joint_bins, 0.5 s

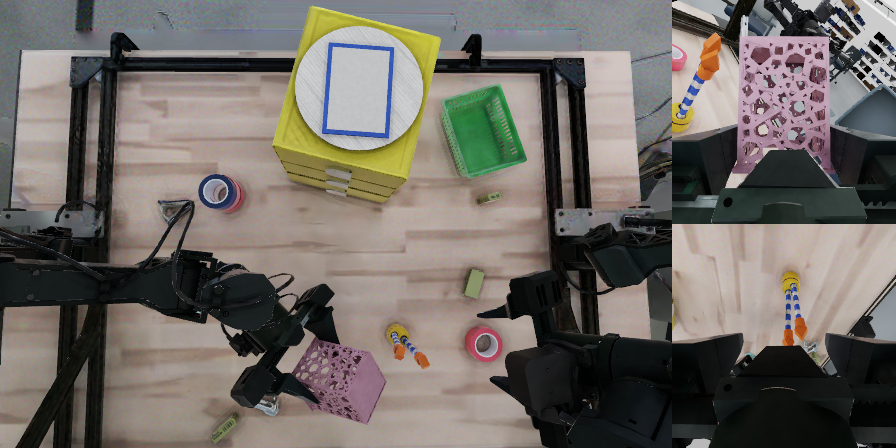R joints 32 69 67 -62 11 20, -120 -208 219, -8 49 -87, -99 -17 0, 78. L joints -8 103 49 36 39 153, -168 12 170, -72 -66 -23, -64 49 59, 69. Camera 1 3 699, 8 -2 -100, 0 -100 2

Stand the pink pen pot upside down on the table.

128 128 128 128 128 128 254 158 97 131 143 128 163 163
